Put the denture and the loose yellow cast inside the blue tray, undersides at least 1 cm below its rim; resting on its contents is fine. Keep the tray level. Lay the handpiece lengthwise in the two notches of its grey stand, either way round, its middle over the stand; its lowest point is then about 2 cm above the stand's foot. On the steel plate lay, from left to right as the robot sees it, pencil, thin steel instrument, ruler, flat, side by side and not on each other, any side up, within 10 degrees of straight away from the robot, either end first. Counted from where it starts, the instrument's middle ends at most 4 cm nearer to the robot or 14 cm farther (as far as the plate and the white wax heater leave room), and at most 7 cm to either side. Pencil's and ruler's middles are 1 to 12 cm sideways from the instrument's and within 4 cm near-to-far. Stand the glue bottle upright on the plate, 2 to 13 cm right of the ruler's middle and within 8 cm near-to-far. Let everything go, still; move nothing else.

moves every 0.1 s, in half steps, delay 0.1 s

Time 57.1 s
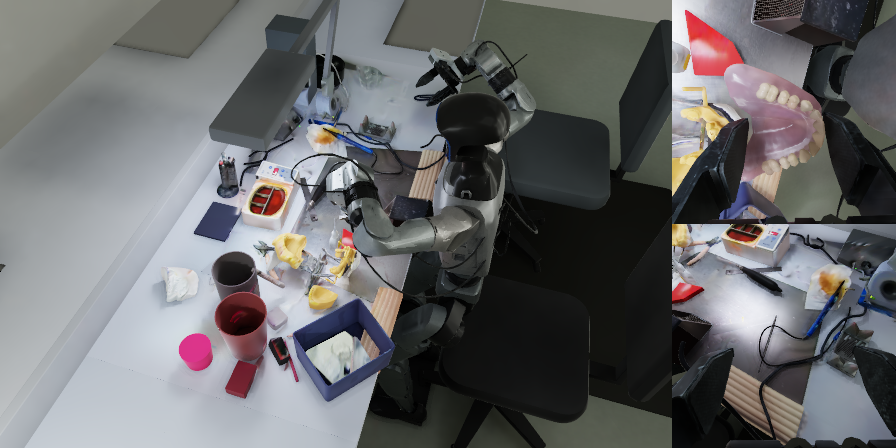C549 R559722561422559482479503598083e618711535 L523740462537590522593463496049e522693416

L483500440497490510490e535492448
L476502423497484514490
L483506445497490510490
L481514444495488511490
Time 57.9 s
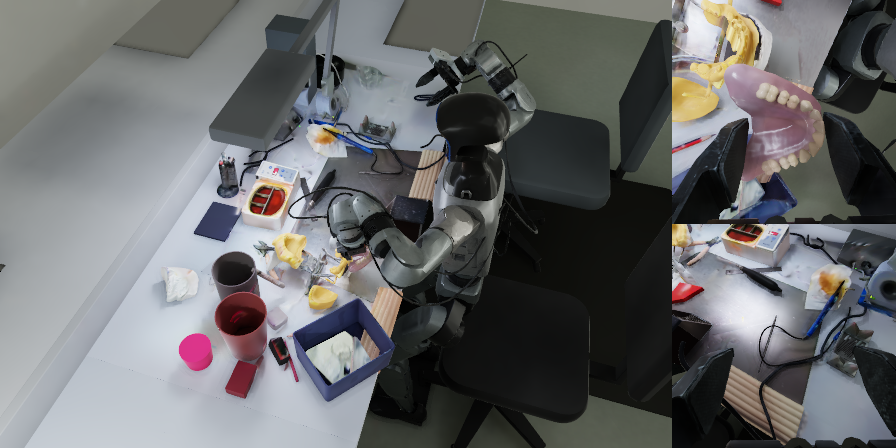C549 R559722561422559482479503598083e618711535 L518743440522595521596475512049e534694400

L471518438492484516490
L465522422490476520490
L473516442491484513490
L479518440489486513490
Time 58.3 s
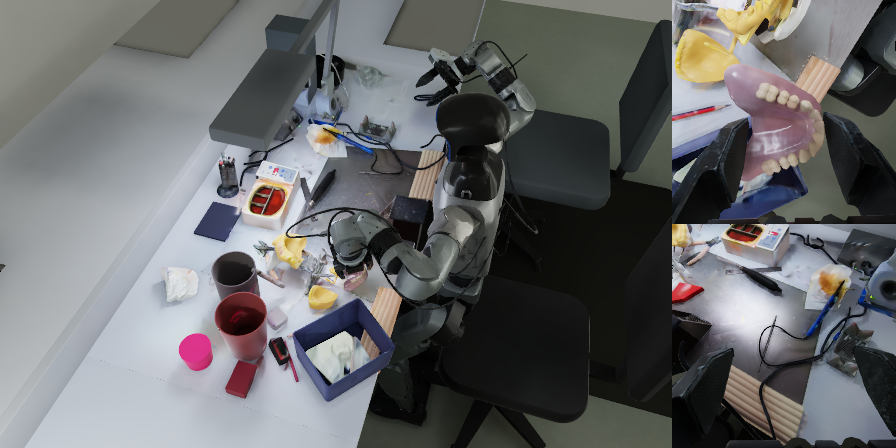C549 R559722561422559482479503598083e618711535 L514746429512598519596484522049e540697394

L480522432489484513490
L481526417488480514490
L484520438490486511490
L489520436488488510490
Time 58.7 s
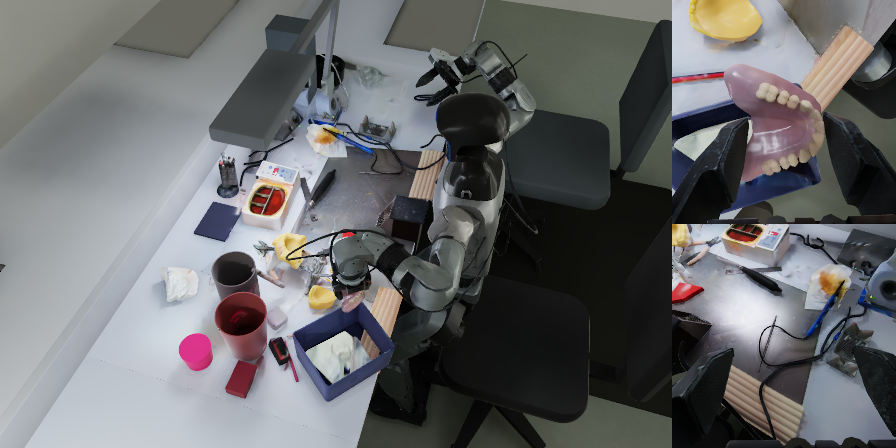C549 R559722561422559482480503598083e618711535 L512751418505599514595491531049e547700391

L494522428487488509490
L497528411485484508490
L495520435486488506490
L494530450488490505490
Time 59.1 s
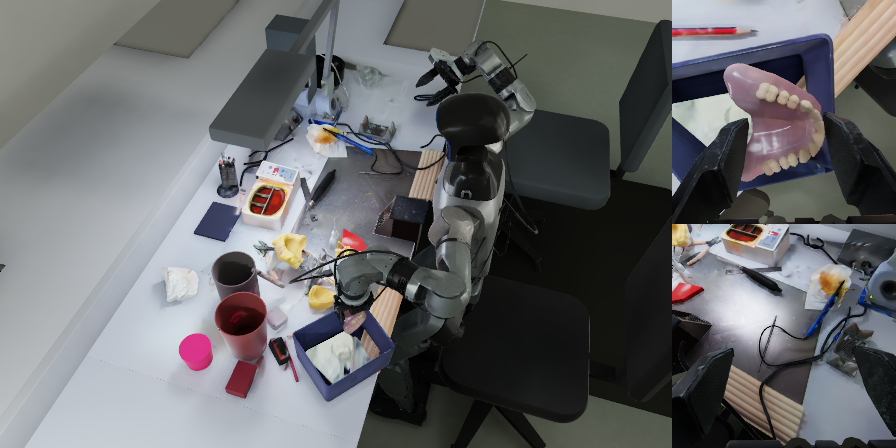C549 R559722561422559482480503598083e618711535 L513755408501600509593496537049e552702389

L496538460491492504490
L497542461492492503490
L499532470495492502490e504490502
L497528479496494503490e496488503
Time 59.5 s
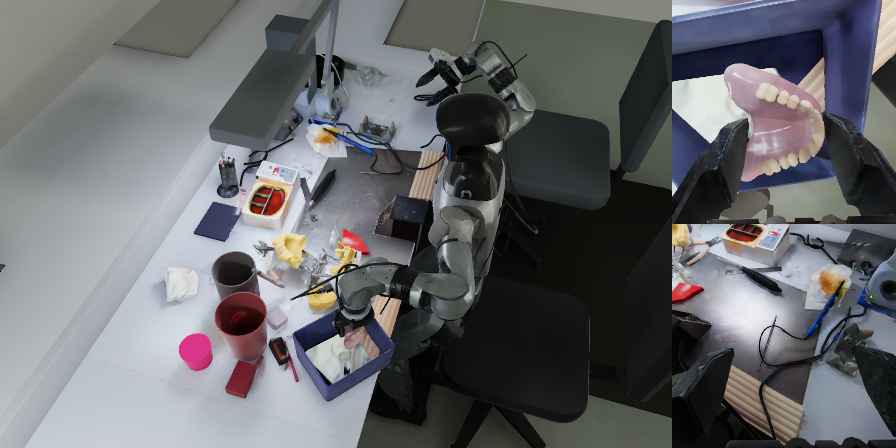C549 R559722561422559482480503598083e618711535 L513761402499600504592499540049e554703389

L492520489
L483512498501498507490
L489514495
L496516489
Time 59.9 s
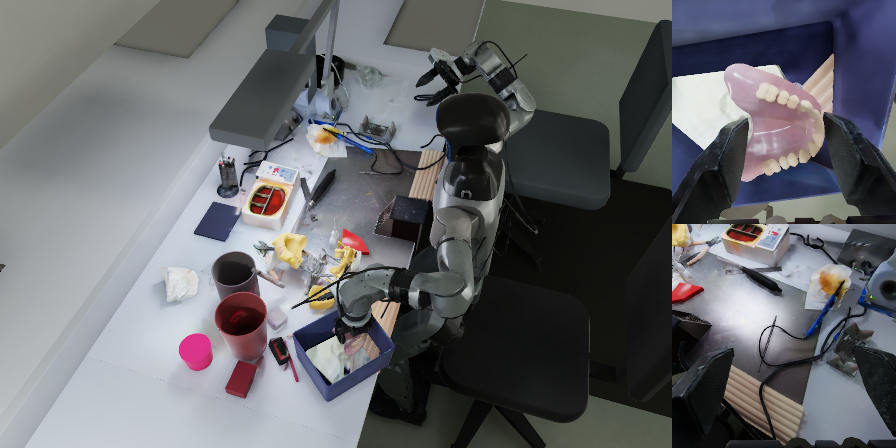C549 R559722561422559482480503598083e618711535 L513765401499600504592500540049e553702389

L497516487
L497512487
L496512489
L496512489
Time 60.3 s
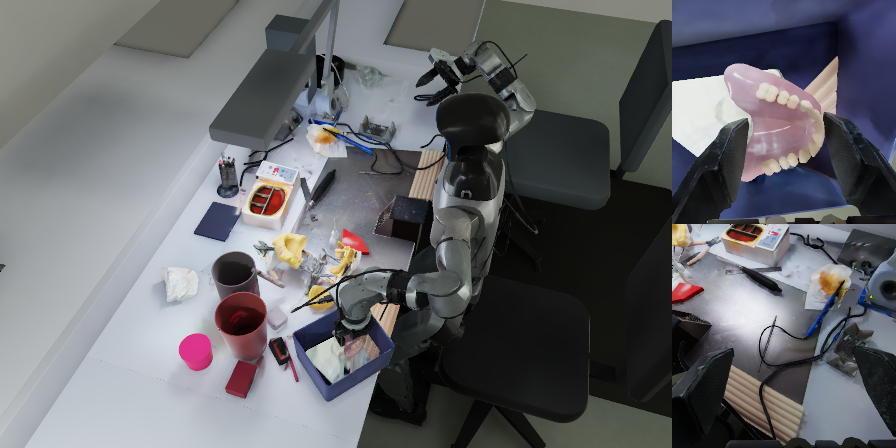C549 R559722561422559482480503598083e618711535 L513768401499600504592500540049e552702389

L498508490
L502506487
L503504486496496500514
L502504487496496500514
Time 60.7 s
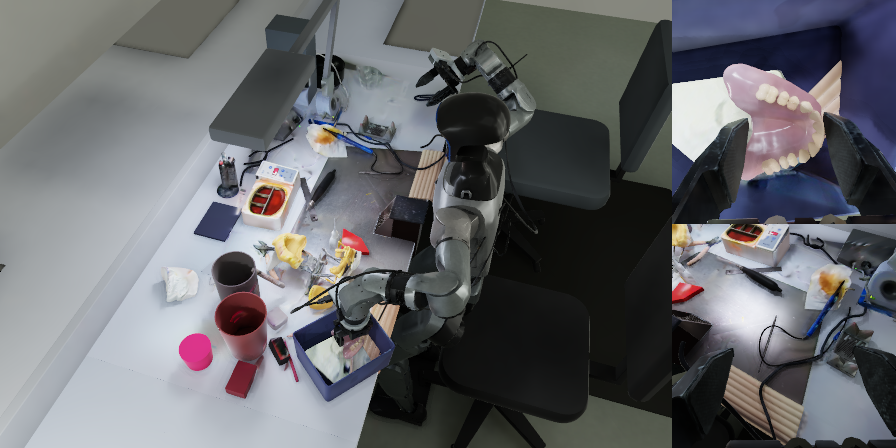C549 R559722561422559482480503598083e618711535 L512769401498600505592500540049e552702389

L502502487496496498512
L499500488
L497498492
L497498496
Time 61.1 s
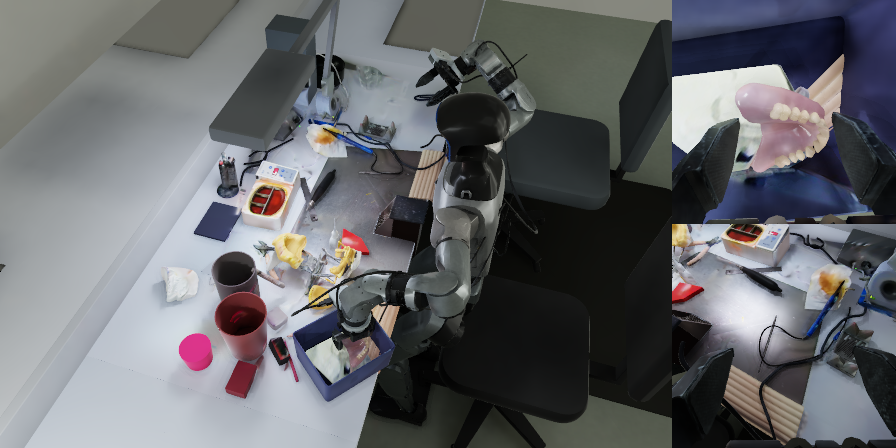C549 R559722561422559482480503598083e618711535 L513769400499600503591500541062e552702389

hold
hold
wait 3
L500488500
L500476500
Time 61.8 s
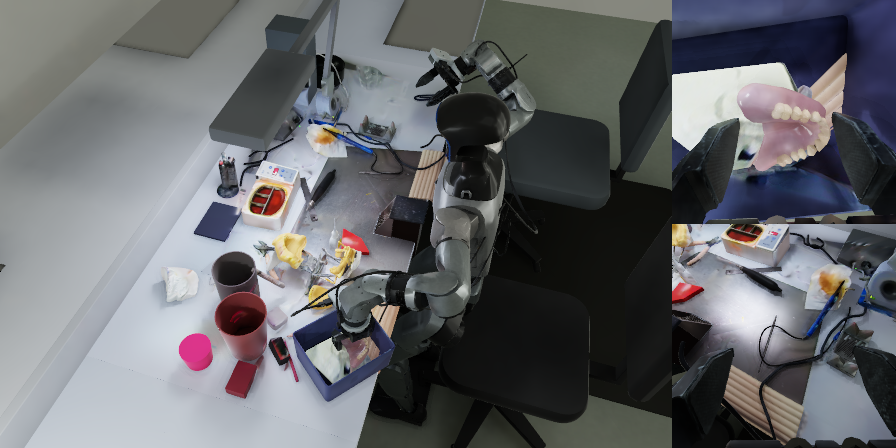C549 R559722561422559482480503598083e618711535 L512769400498600503591500542062e552702389

L497448501
L495428502498504504500
L478434525504514504512
L463450546508526506512
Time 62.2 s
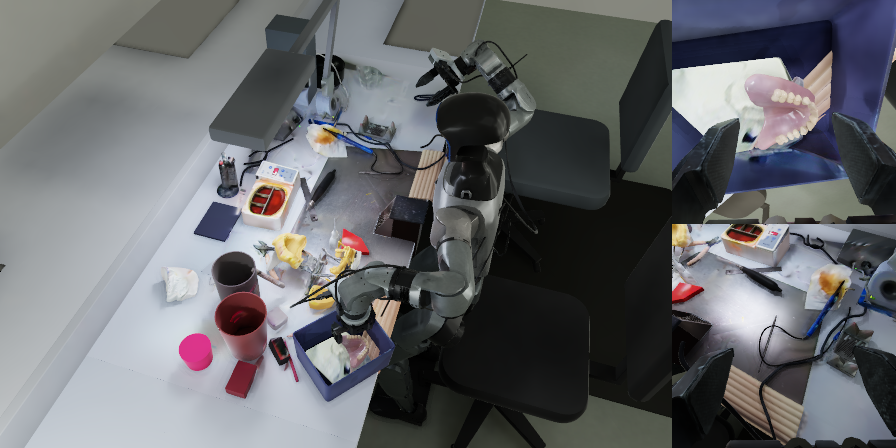C549 R559722561422559482480503598083e618711535 L512761401499600504591499541064e553701389

L461468552511526505507
L462476557513528506508
L465482565517530506507
L471486557515526505500
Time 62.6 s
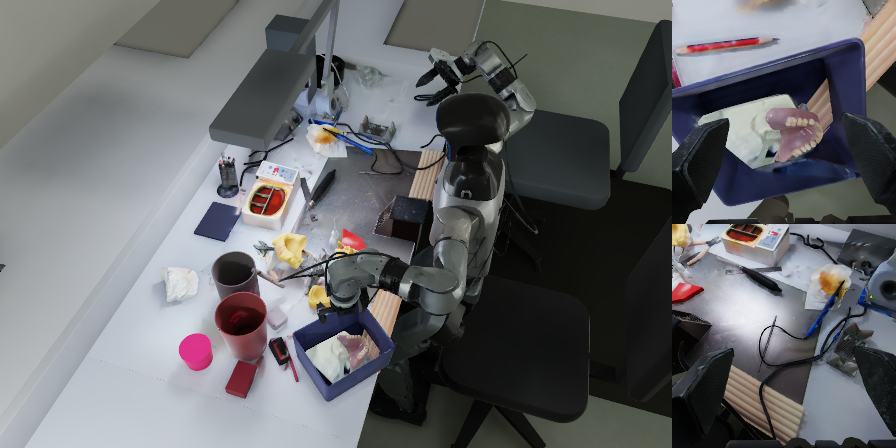C549 R559722561422559482480503598083e618711535 L506755410498599510597499526078e548701390

L476492562518528505500
L476496571520532505500
L482496558515526505500
L486506555515526505500
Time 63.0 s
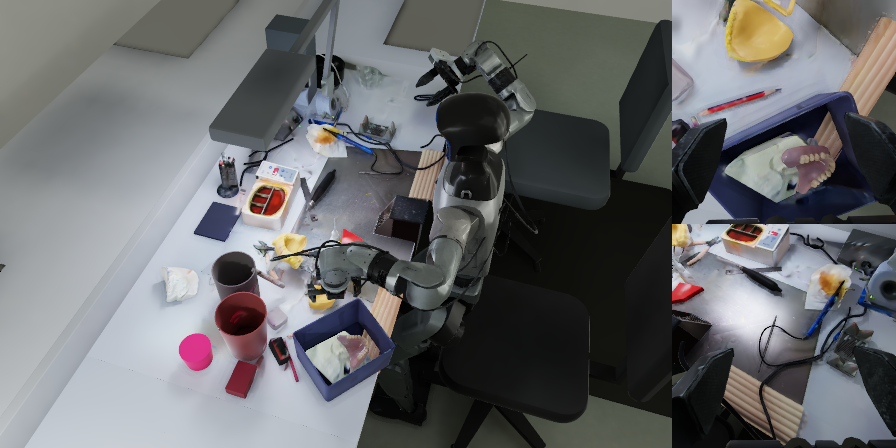C549 R559722561422559482480503598083e618711535 L502755421499598520600499508080e543700392

L485516557518528505500
L486514549515524505500
L486518538516522508500
L486522533516520508500
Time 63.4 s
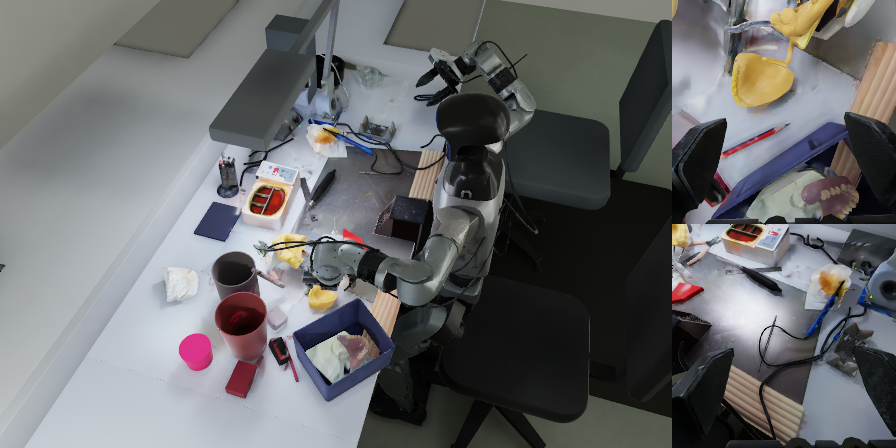C549 R559722561422559482480503598083e618711535 L500757429501596528600501493080e538701394

L486526533516522508500
L487516527512516508500
L489512521510512507500e493516501
L491512518510510507500e493516501
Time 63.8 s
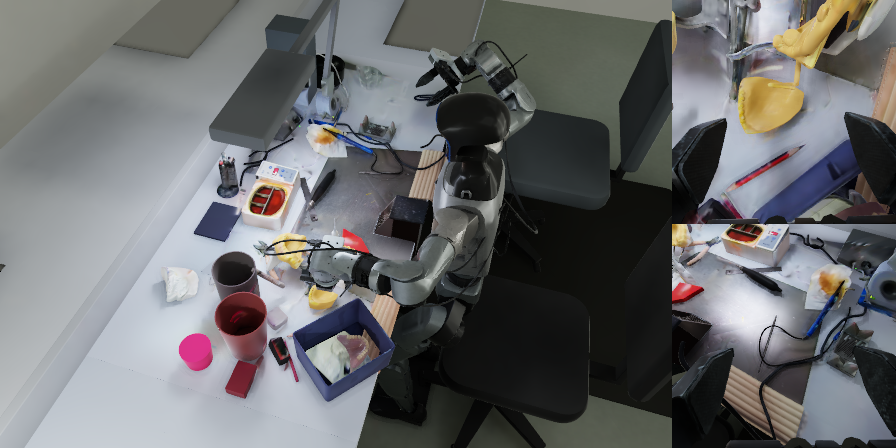C549 R559722561422559482480503598083e618711535 L499763434503594535598504482080e536702396

L485504517511510510500
L479494519509510513500
L487502513507510508500
L489504513505508507500
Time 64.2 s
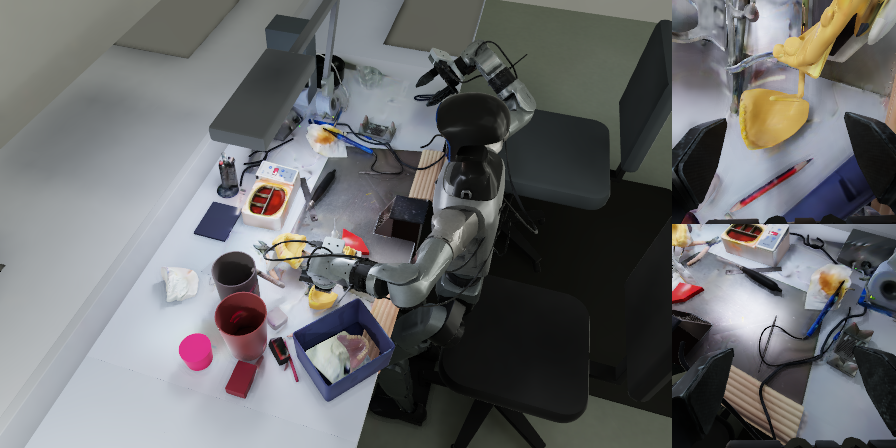C549 R559722561422559482480503598083e618711535 L498765436503592539597507477080e535705396

L490506511505508507500
L492504507504506504500
L494500504503504504500
L494496504
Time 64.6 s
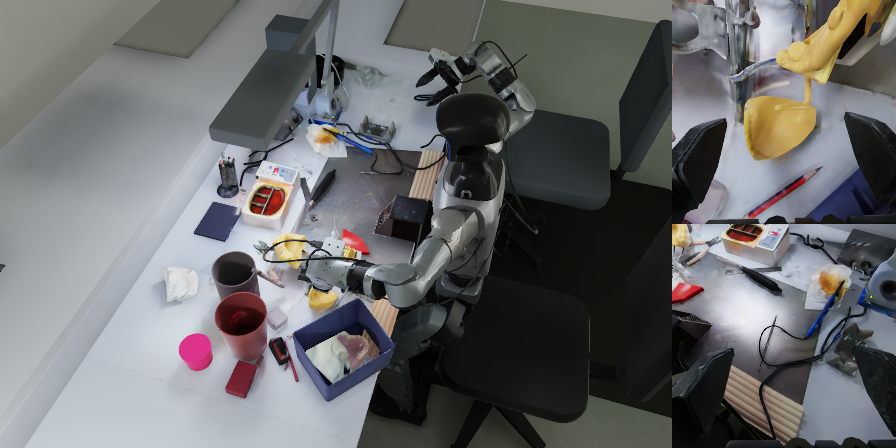C549 R559722561422559482480503598083e618711535 L497767437503591541596509473080e533706397

L496496503
L496496503
L496494503
L497496501
L497496501
hold
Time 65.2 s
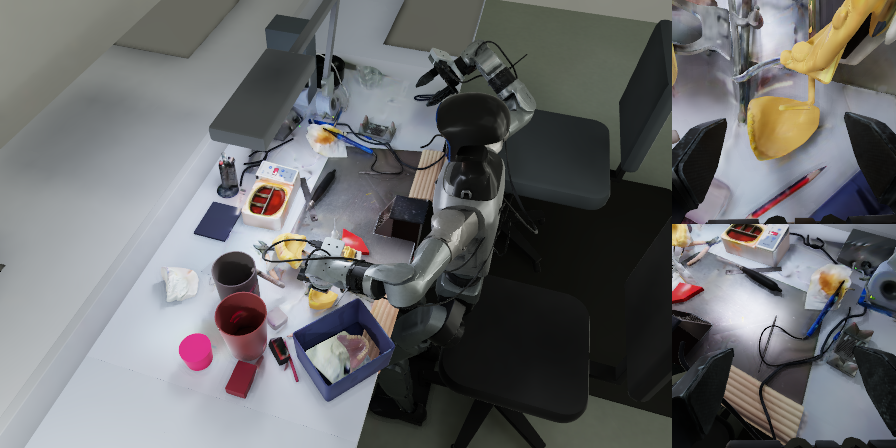C549 R559722561422559482480503598083e618711535 L497767438502591541596510473080e533706397

hold
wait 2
L496524500502498501500
L491548500
L489560499
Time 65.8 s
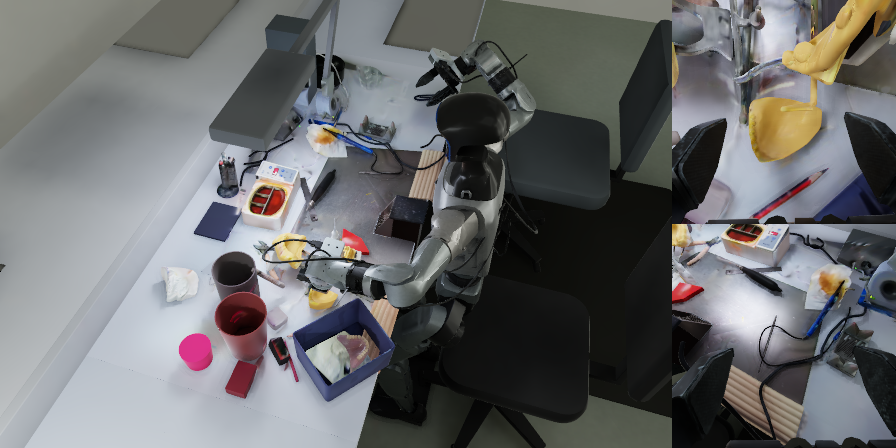C549 R559722561422559482480503598083e618711535 L496768438501591542596511473080e533706397

L491554500
L494536499
L496522498
L498510499
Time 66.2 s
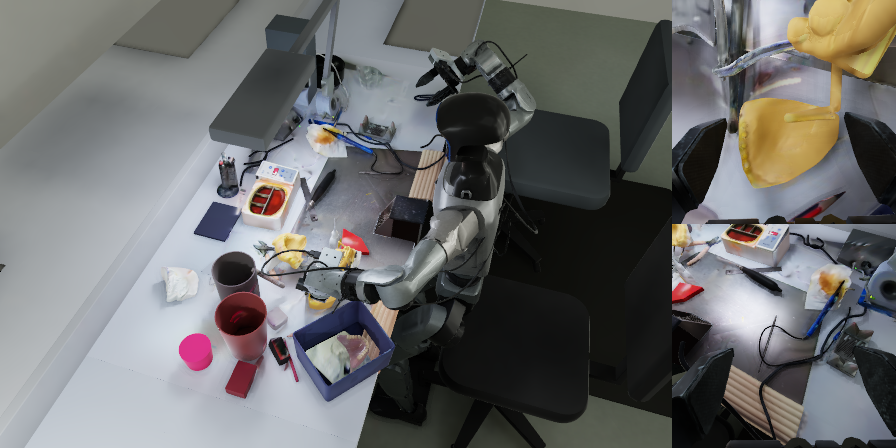C549 R559722561422559482480503598083e618711535 L495776438501591542596511474080e530710399

L500506500
L503504499
L503504499
L503504499
L501504498500498500460
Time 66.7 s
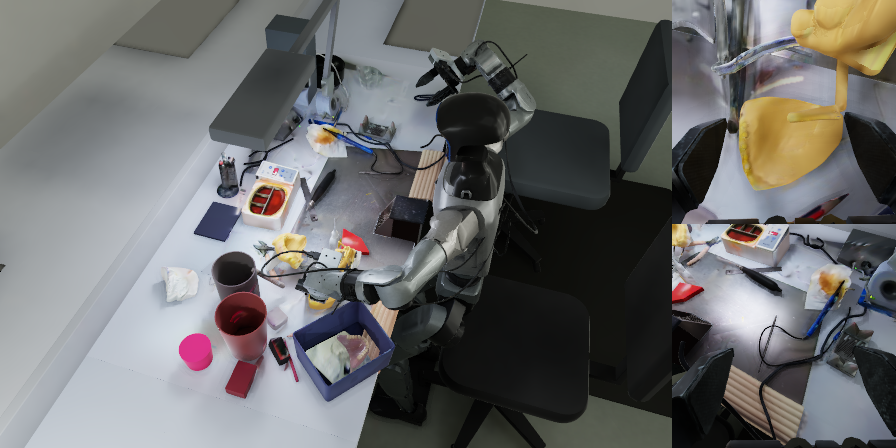C549 R559722561422559482480503598083e618711535 L495777438501591542596511474080e530710399

L500502500500498500460
L500502500500498500460
L500502500500500500460
L500500500500498500460
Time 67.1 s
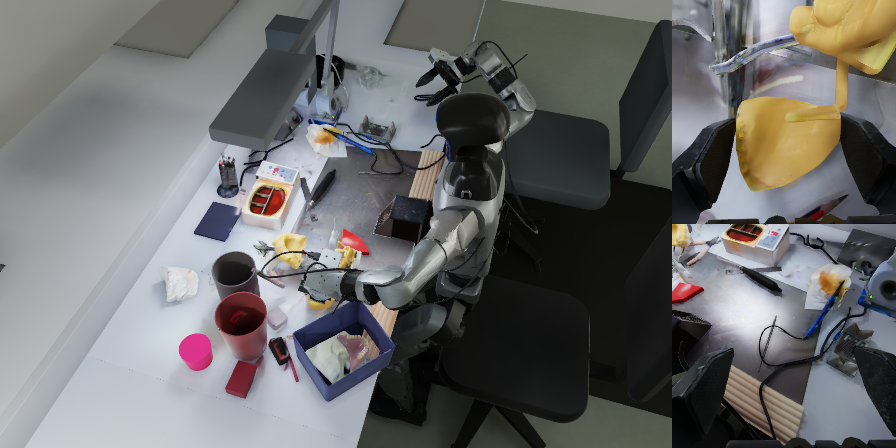C549 R559722561422559482480503598083e618711535 L495777438500591542596511474067e530710399

L495486493
L487472487
L476460477
L465454476
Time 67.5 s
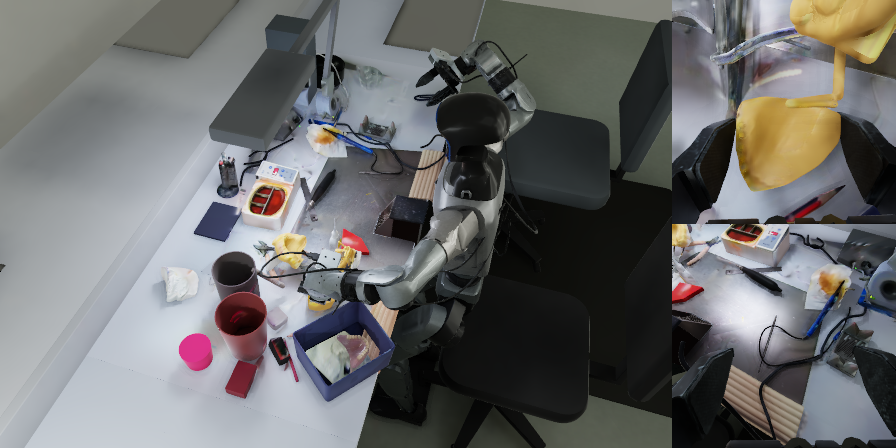C549 R559722561422559482480503598083e618711535 L494776436501591541596510475067e530710399

L471446478
L480442486
L491456496
L494476499
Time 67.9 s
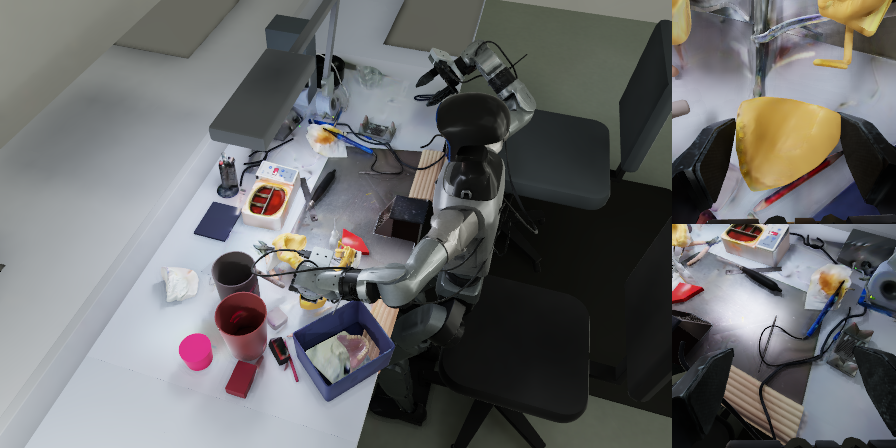C549 R559722561422559482480503598083e618711535 L490768433500591541596511475067e530708399

L496488503
L495490502
L495490502
L496488504
L496490503
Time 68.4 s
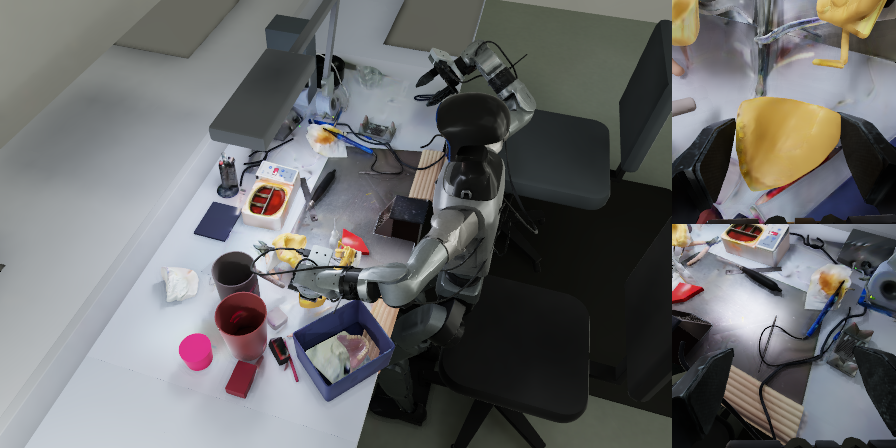C549 R559722561422559482480503598083e618711535 L490767432501591541596510475067e531708398

L497494501
hold
hold
hold
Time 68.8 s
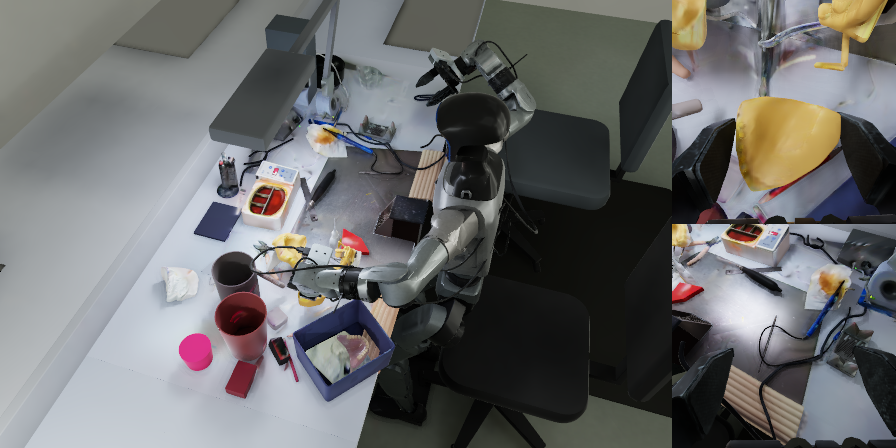C549 R559722561422559482480503598083e618711535 L490766433500591542596511475067e531707398

hold
L501472489500510504490
L501446480499522506490
L508426453496532513490
L516426432491538518490
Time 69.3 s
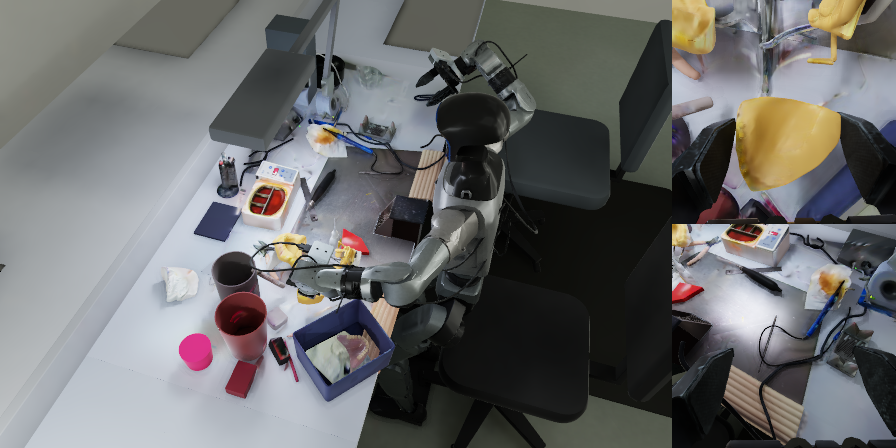C549 R559722561422559482480503598083e618711535 L490760430501591542594514468067e533706397

L523452418487532518490
L526478421483526516490
L529496420481520515490
L522502444487512509490
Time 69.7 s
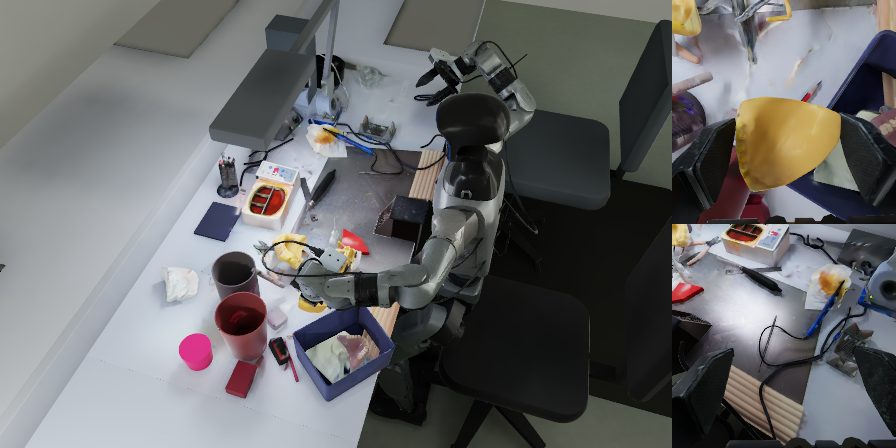C549 R559722561422559482480503598083e618711535 L493751417497593536585521452067e538703394

L522512444487516504490
L521518437483520503490
L524520425479520501490
L524524425478526495490
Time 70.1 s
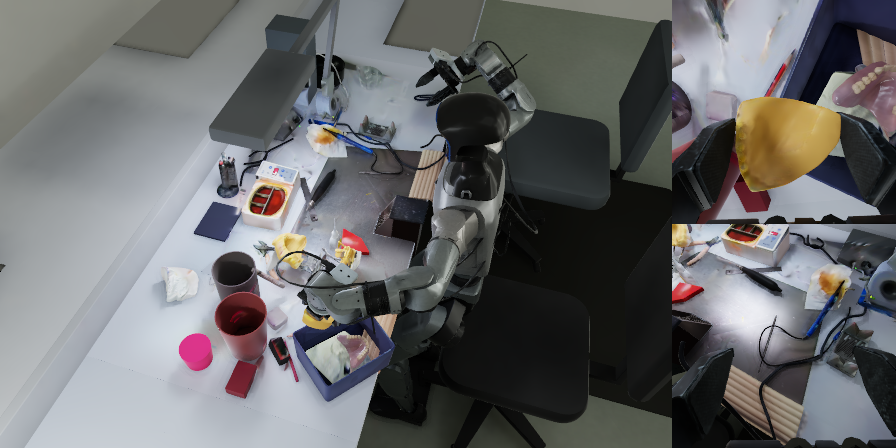C549 R559722561422559482480503598083e618711535 L496752407495596529578521441067e540703393

L524528425477530488490
L516524450483524489490
L512530463487514494490
L513540471490510493490
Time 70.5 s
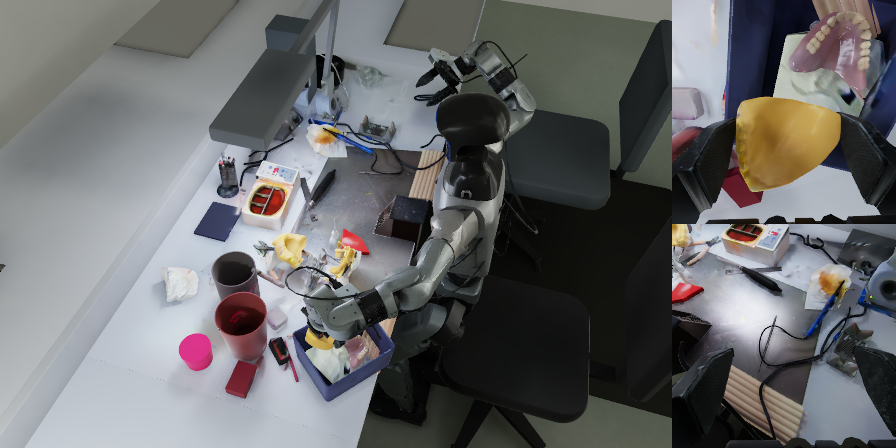C549 R559722561422559482480503598083e618711535 L498755397502598519569512428067e535706395

L513550473491510491490
L508536479494506495490
L505526485
L506526492
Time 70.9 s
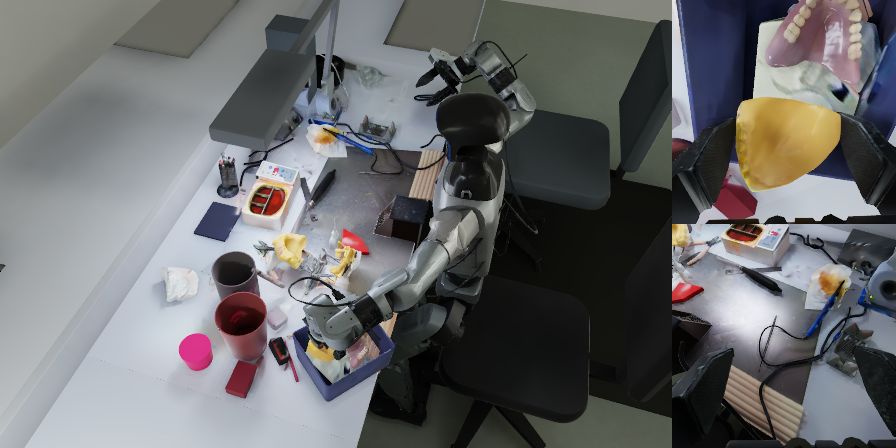C549 R559722561422559482480503598083e618711535 L499761394505599515565509424067e532710397

L508530493496500496490
L509526491496500496490
L509526491496500496490
L509524491496498494490
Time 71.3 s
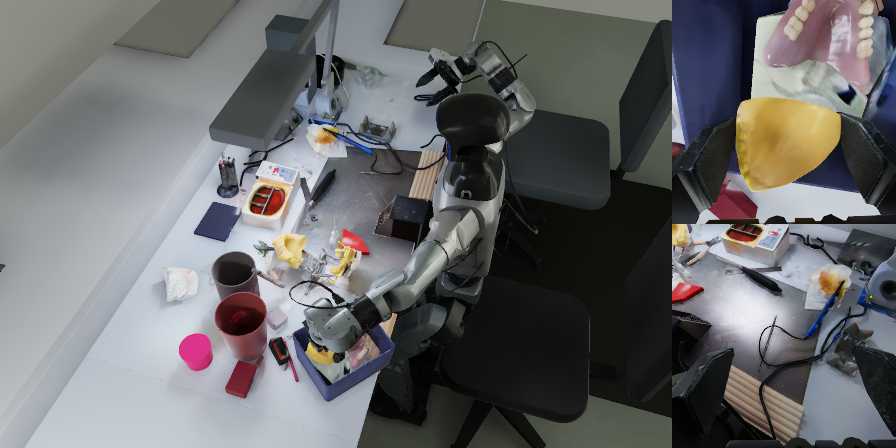C549 R559722561422559482480503598083e618711535 L499764394504599515564509424067e531712398

L508518493496498494490
L508516493496498496490
L508516493
L511516492496500496490
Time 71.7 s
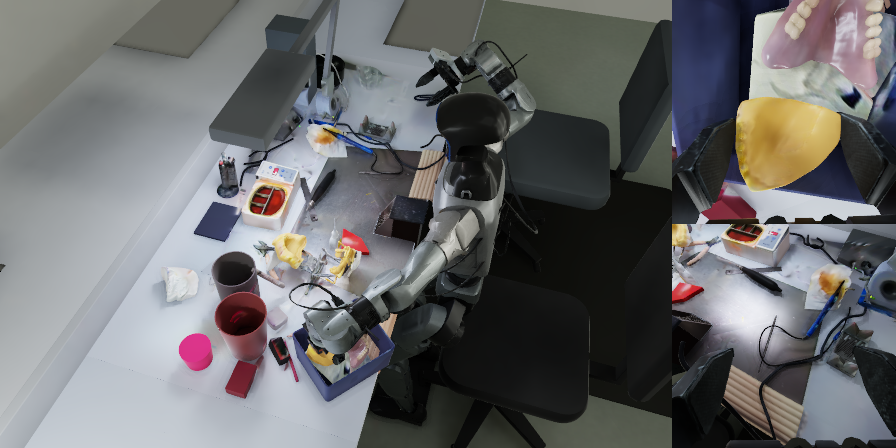C549 R559722561422559482480503598083e618711535 L499766394504599515564509424067e530713398

L511510492496498496490
L510508489496498494514
L512508490496498494513e499508502
L509508491497498496511
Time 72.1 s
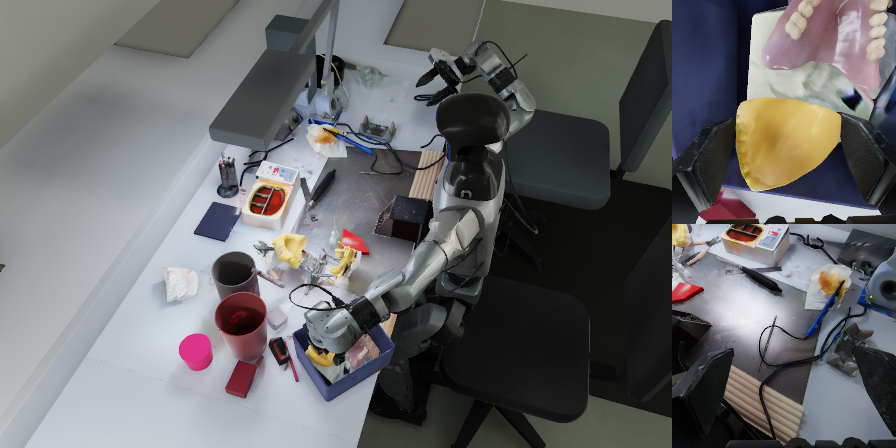C549 R559722561422559482480503598083e618711535 L499767394504599515564509424073e531713398

L510506489496498496500
L509506491496500496500
L506504496
L504502497
